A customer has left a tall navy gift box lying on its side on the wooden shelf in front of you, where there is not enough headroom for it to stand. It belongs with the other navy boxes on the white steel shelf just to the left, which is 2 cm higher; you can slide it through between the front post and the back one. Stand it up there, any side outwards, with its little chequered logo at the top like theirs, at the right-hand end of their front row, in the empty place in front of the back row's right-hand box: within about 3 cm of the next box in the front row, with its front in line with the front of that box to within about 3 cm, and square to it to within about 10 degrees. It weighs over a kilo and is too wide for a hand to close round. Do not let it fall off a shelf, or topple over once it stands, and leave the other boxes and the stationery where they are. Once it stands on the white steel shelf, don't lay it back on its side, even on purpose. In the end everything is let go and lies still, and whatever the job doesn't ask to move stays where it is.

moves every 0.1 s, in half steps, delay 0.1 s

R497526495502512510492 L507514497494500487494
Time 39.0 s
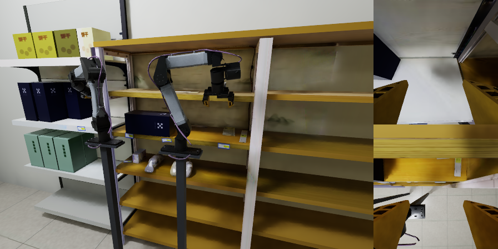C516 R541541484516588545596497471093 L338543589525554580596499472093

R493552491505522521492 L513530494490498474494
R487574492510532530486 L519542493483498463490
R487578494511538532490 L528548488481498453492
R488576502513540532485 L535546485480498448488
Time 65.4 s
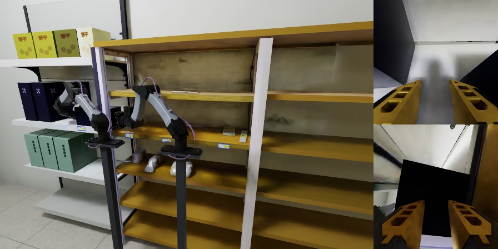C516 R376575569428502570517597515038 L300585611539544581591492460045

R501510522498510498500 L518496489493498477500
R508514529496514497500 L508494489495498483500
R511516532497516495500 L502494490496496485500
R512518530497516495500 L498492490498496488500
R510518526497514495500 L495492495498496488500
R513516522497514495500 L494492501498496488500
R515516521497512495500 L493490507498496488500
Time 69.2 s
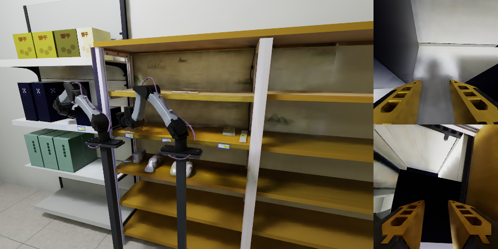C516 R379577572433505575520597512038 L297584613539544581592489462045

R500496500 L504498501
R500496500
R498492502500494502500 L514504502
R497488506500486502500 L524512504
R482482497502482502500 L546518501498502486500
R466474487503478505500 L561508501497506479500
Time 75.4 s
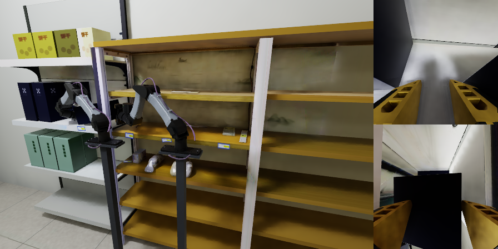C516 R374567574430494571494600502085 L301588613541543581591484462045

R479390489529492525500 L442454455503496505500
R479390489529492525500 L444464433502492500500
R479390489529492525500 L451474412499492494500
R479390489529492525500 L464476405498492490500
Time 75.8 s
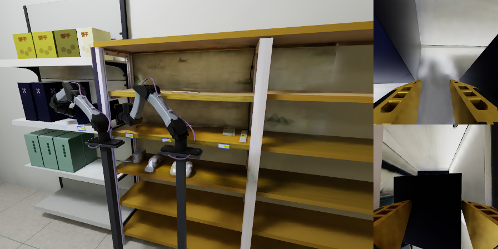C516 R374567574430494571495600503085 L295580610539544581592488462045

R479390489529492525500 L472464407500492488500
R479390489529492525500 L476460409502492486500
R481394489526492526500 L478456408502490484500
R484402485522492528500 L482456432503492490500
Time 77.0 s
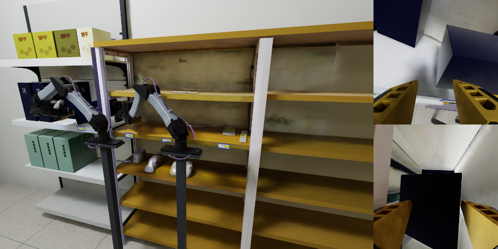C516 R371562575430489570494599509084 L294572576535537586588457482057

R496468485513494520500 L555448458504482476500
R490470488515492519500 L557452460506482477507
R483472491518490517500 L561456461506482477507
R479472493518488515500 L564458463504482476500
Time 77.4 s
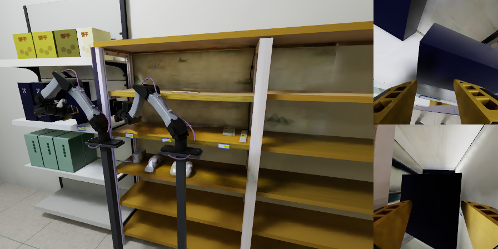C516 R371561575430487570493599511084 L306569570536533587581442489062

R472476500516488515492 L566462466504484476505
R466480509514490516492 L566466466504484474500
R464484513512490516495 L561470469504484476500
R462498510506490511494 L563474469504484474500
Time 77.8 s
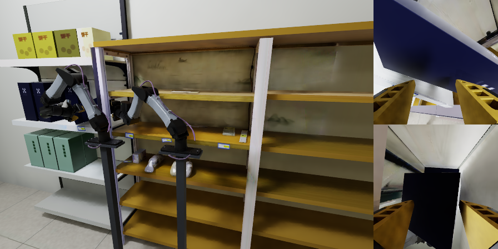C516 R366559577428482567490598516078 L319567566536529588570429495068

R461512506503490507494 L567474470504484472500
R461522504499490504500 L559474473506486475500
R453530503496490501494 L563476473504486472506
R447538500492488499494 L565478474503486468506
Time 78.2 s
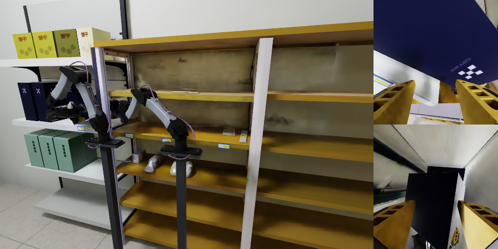C516 R361557580428477565487597519071 L331567562537524590558418499069

R450538496492488497500 L561478475502488472500
R442532493490486497495 L533476483503490482500
R441526491488486496495 L512476490503492490500
R439520491488486496500 L502478490505492495500
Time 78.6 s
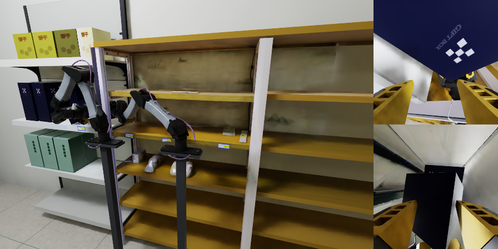C516 R357558583427479565488598517066 L340566559537521590548412501073

R445520490490484498494 L502480490503492496500
R451526488490484500494 L502480490503492496500
R457534489490484502500 L503480492503494496500
R463540490490484500500 L503482492504494499500
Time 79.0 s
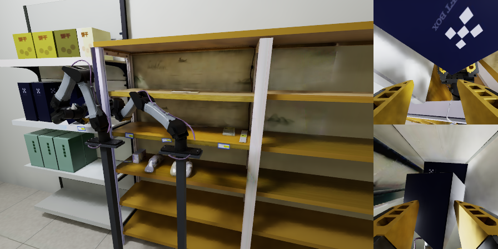C516 R350555584424481563489598516059 L339566559537520591547411501073

R465544489488484502500 L503480492504494499500
R466542487488484502500 L503482492502494498500
R470540487490486502500 L503482492502494498500
R479534489491490503500 L503482492502494498500
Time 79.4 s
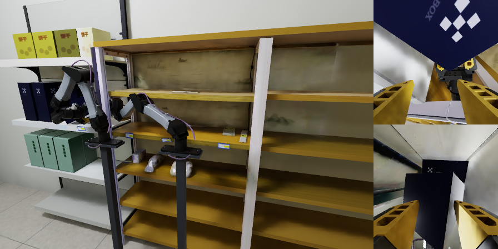C516 R346556585422482560489598515059 L339566559537520591546411501073

R485532490491492505500 L503482490504494499500
R488528488491492505500 L503482492504494499500
R490526488493492505500 L503482492504494499500
R490526488493492505500 L503482492504494499500
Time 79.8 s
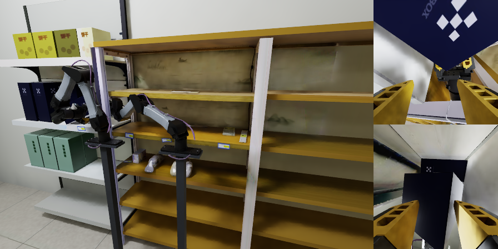C516 R345557585422483560489598514059 L339566559537520591546411501073

R490526488493492507500 L503482490502494498500
R490526488493492507500 L503484490502494500500
R490526488493492507500 L503484490502494500500
R490524488493492507500 L503484490502494498500
R490524488493492505500 L501484492502494500500
R490520488495494505500 L501482492502494500500
R492512489497494506500 L501482492502494500500
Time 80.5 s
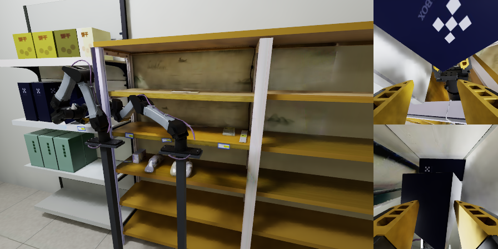C516 R345559585421484560489599512059 L340566559537520591545411501073

R492508489497494506500 L501482492504494501500
R492504489497494506500 L501484492504494501500
R492504489497494506500 L501484492504494501500
R492504489497494506500 L501484492504494501500
R492504489497494506500 L501484492504494501500
R494504489497496506500 L501484492504494501500
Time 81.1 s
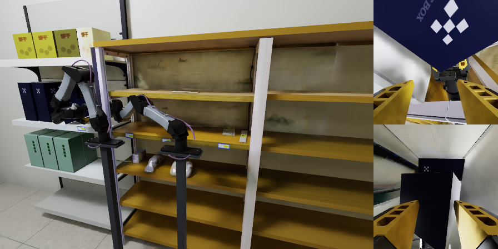C516 R345560585421484560489599512059 L340565559537520591545411501073

R494504489499496506500 L501484492
R493502491499496506500 L501488496
R495498491 L502494498
R495494491 L504498499
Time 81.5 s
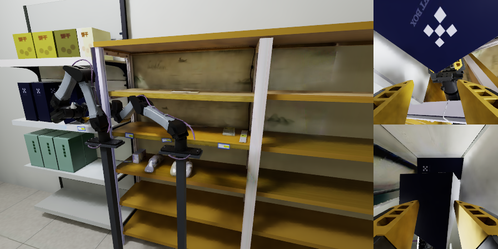C516 R345561585421485559489599510059 L339564559534518592546411501073

R497490491503498505500 L504498499
R497488491503498505500
R497490491503498505500
R497490491503498505500
R497490491503498505500
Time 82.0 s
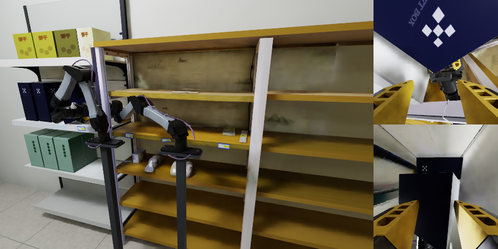C516 R345561585420485559489599509059 L340564558534518592546411500073

R497490491
R497490491503498505500
R497490493
R499490494
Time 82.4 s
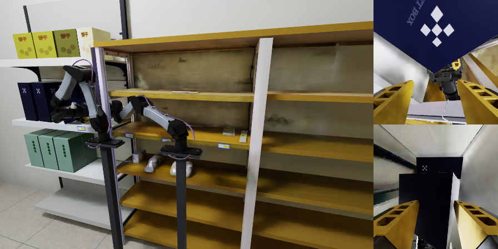C516 R344561585420485558489599509059 L340563558534518592546411500073

R501490496
R502490498
R504490501
R504490501
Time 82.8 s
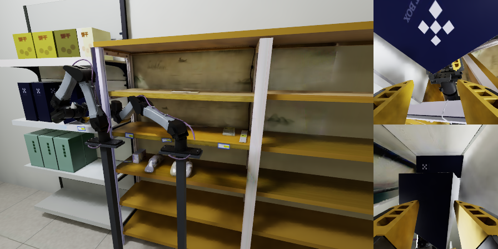C516 R344561584420485558489599509059 L340563558534518592546411501073

R504490501 L509518522501502504500
R504490501 L519534545502502510500
R504490503 L518530566504502513500
R504492503 L504514582505502517500
R505494505 L478498580507498519500
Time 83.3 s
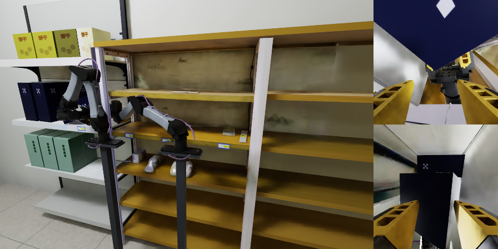C516 R343561583420484557487599510059 L347568562536519591543410502073

R505496505 L474492575509498520500
R505496505 L469482560512498526488
R505496505 L457472542515496535488
R503500505 L455466530517496537493
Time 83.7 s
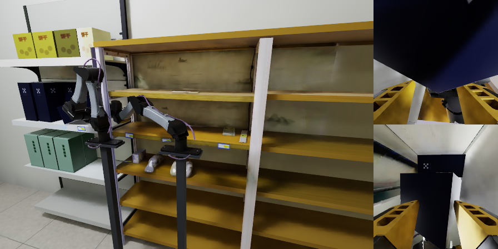C516 R343561583420483557487599510059 L348569569538517591542409500068

R503502505498502498500 L462466524517498535500
R501510504 L462456523512498526500
R501516504495502495500 L460444522509496520500
R506532503493502491500 L450422525501494504500
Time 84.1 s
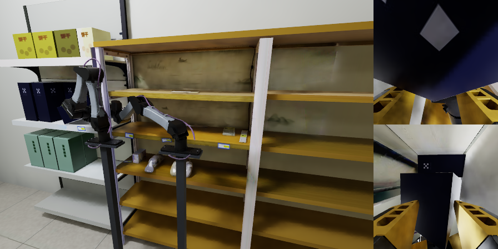C516 R343560583420483557487599511059 L345566571536516592548412496062

R508552501488502486500 L445408526495490493500
R507562505487502482500 L450418525498492500500
R509592507480502473500 L442410523498488500500
R510616514475504466500 L436404524497486495500
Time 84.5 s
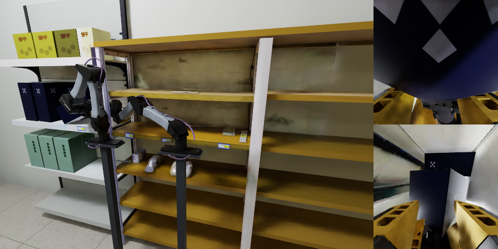C516 R343556581420475555480597515059 L342559573535518592535407504062

R512622516471506463500 L421392528495482491500
R511614518473506464500 L413384529497480491500
R511602518475506466474 L407390528496478489500
R511594518477506468474 L407396528494478487500
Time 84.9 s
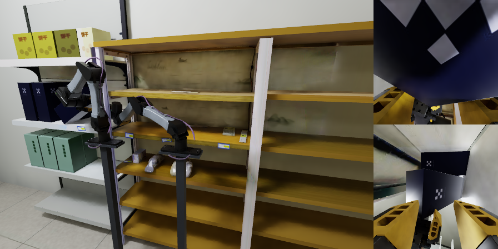C516 R344560580419478555483598513059 L335550575533519593520403513062

R511590518477506468464 L402404530495478483500
R511588518477506468476 L402416531493480477500
R509586518476506470488 L398434533492480471500
R509584518476506470500 L396442533491480468500
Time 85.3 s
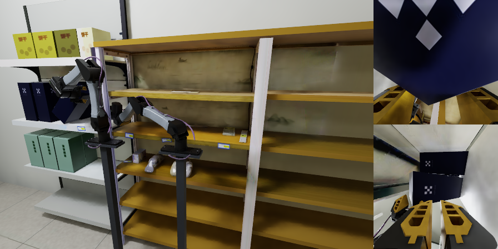C516 R344561580419479555483598513010 L324535578527519594504402519062

R511584518476506470500 L419462526493484481500
R509584518476506470500 L428482523492486485500
R509584518478506470500 L434496520492486487500
R509584520478506470500 L428500523490484486500
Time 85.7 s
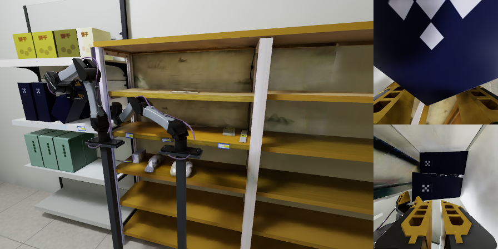C516 R344561580419479555483598512010 L314528581525519595485404523062

R509584518478506470500 L422502522490482488500
R509584518478506470500 L413498525490482484500
R509584520478506470500 L405492528491480480500
R509584518478506470500 L398496531490480476500
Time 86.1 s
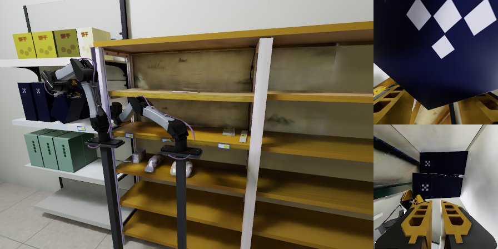C516 R344561580419479555483598512010 L307526583524519595469409526062

R509582518478506470500 L398504531488480474500
R509584518478506470500 L402516531486480472500
R509584518478506470500 L409526528484480469500
R509584520478506470500 L415530527485482467500
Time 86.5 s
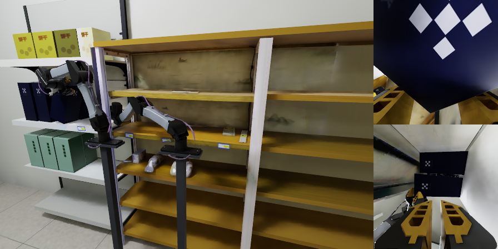C516 R344561580419479555483598512010 L296521587521518596455414526062

R509584518478506470500 L417532528485482467500
R509582518478506470500 L421536526487484468500
R509584518478506470500 L427538525487484468500
R509584520478506470500 L432530520490484476500
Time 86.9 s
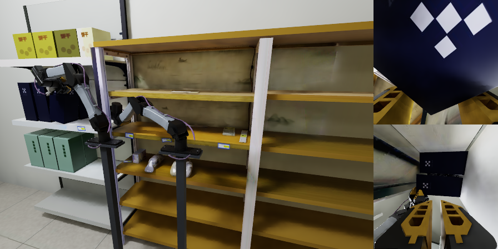C516 R344561580419479555483598512010 L287519589520518596444422526062

R509582520478506470500 L439524517492486485500
R511584520478506470500 L443520514495486493500
R509582518478506470500 L451520513496488499500
R509584518478506470500 L452516511497490506500
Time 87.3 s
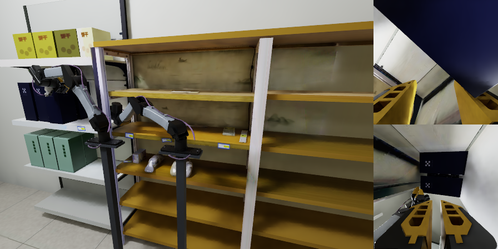C516 R344561580419479555483598512010 L283519590519518597435429526062

R509584518478506470500 L450512510498490510500
R509584518478506470500 L448510510498488512500
R511584520478506470500 L450510510498488510500
R511582520478506470500 L450512510498490510500
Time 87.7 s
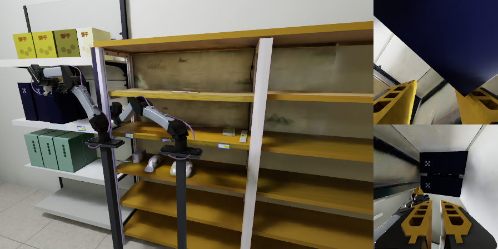C516 R344562580419480555484598512010 L281518590518518597434429525062

R509576520478506470500 L450512510498490512500
R509570520480506473500 L450516510498490512500
R509570520480506473500 L456520509498490510500
R509570520480506473500 L460522510498490510500
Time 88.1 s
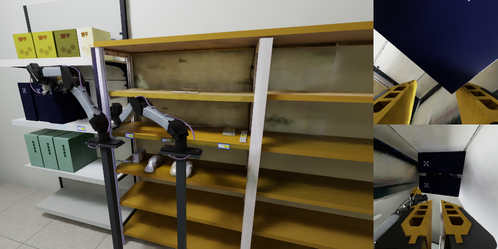C516 R344563580419481555484598511010 L279516590517517597434429524062

R509570520480506473500 L460522510498490510500
R509570520480506473500 L462522510498490510500
R505566517480506475500 L462522510498490512500
R502554512483504477500 L462522510498492512500
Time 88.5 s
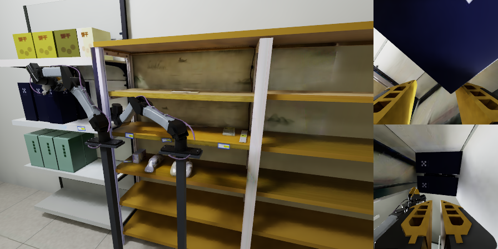C516 R344566580418484555487599509010 L279516590517517597433430524062

R502542512487504482500 L462522510498492514500
R500538510487504482500 L462522510498492514500
R502538512488504484500 L462522512498492514500
R502538510488504484500 L462522512498492514500
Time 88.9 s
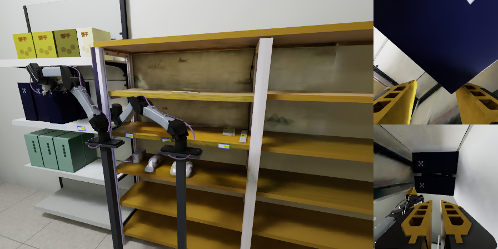C516 R344567580418487556489599508010 L279516590517517597433430524062

R502538510488504484500 L460522512500492514500
R502538510488504484500 L462522510498492514500
R502538510488504484500 L462522510498492514500
R502536510488504484500 L462524512498492514500
R502536510488504484500 L462522512500492514500
R500534510490504486500 L460522512500492514500
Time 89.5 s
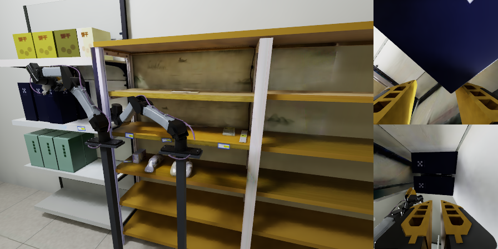C516 R344568580418488556490599507010 L279516590517517597433430524062

R500534510490504486500 L460522512500492514500
R502532510492504487500 L460522512500492514500
R502532510492504487500 L462522512500492514500
R503532509492502489500 L462522512500492514500
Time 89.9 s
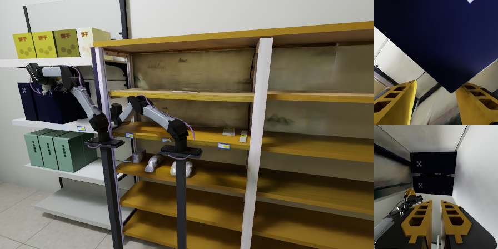C516 R344568580418489556491599506010 L278516590517517597433430524062

R501530508492502489500 L464518511500492514500
R502532510492504489500 L468512509500492514500
R502530510492504489500 L471510508500494514500
R502530510492504489500 L472510508500494512500
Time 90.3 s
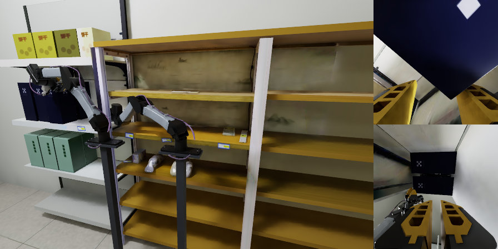C516 R344568580418489556491599506010 L277517591516518597433430524062

R502530510492504489500 L472510508500494512500
R531528507493510491500 L488502502499496506517
R562528503497518495500 L503492494500500500517
R558518505498516498500 L503492496500500500510
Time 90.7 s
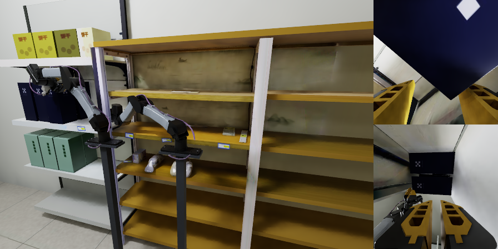C516 R345569580418491556492600505010 L277517591515518597433430524069

R564502506500520500500 L499488478502500502510
R571496501498520498500 L496482463503500507510
R580496492499522496500 L496480437502500510510
R580492494500522498500 L500478421504502513506
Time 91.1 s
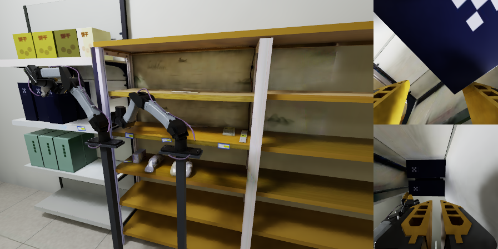C516 R356575577422498563498600500010 L277519587515519597428435524088

R561492501502518500500 L506478436506504515500
R562496502502518498500 L527494443504506513500
R567498496500518498500 L545510446503506509500
R559500497501516496500 L545508458503506509500
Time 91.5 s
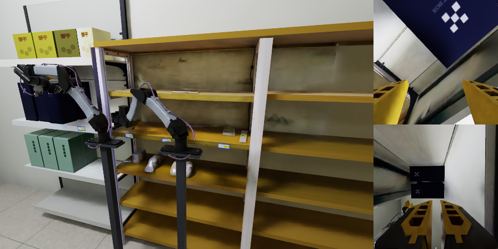C516 R365574575426499568499600500010 L276517575513519597429433522092

R564496492499516496500 L536490473504506513500
R567496486497514495500 L524472488507506519500
R572504479495514493500 L520468499507506517500
R554502490497512495500 L516466500507504517500
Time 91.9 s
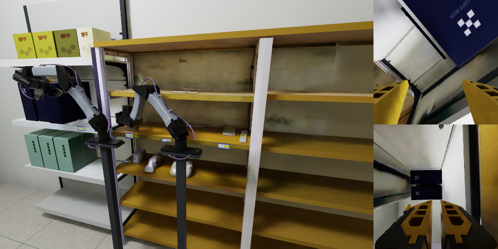C516 R376574571431504572502600497010 L280522570515520597428435524092

R544502491497508495500 L514468502506504515500
R538506490497506495500 L512468502506504515500
R538508488495504493500 L512470502506502515500
R532506491497504495500 L510468502506502515500
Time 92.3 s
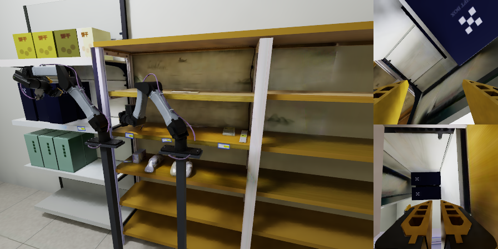C516 R383573567432506574504600496010 L281521570515520597428435525092

R528506492497502495500 L510470502506502515500
R523510493 L508468503506502515500
R521512493497502495500 L506470503506502515500
R519512495 L506470503506502515500
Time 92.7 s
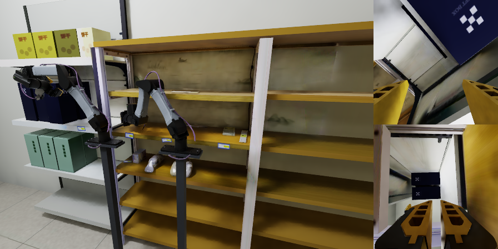C516 R386572565433508574505600495010 L281521570515520597428435525092

R519510493497500495500 L506470503506502515500
R515508496 L506470503506502515500
R510508500 L506470503506502515500
R506510503 L506474503506502513500
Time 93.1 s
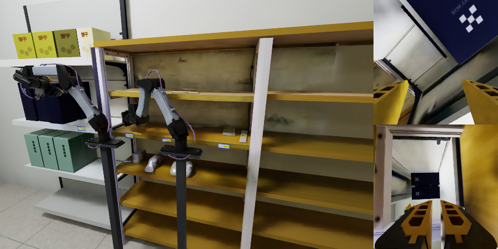C516 R388572564433508574506600494010 L281520570515520597429434524092

R506514503 L506480503504502511500
R506516503 L502492502503502505500
R506516503 L499502504
R504514501 L499506504
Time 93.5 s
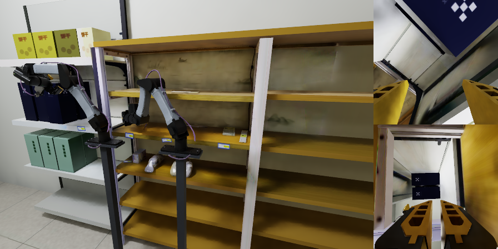C516 R389572564433508574506600494010 L282517570515518597432430523092

R502514500 L497506504
R502514500 L497506504
R502514500 L497506504
R502514500 L497506504
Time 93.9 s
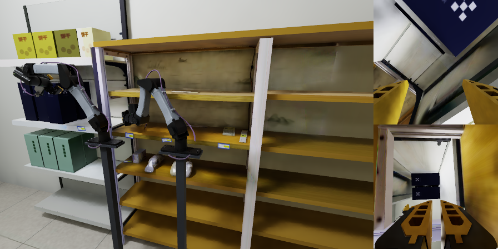C516 R389572564433508574506600494010 L282517570515518597433430523092

R502514500 L499506504
R502514500 L497506504
R502514500 L497506504
R502512500 L497506504
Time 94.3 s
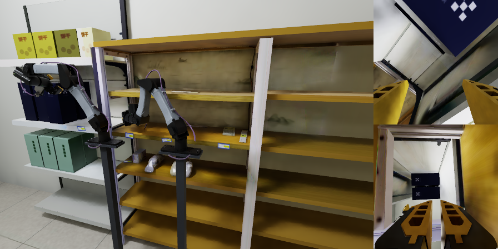C516 R389572564434509574506600494010 L282517570515518597433430523092

R500512500 L499506504
R500512500 L497506504
R498512498 L498506502
R498512498 L498506502
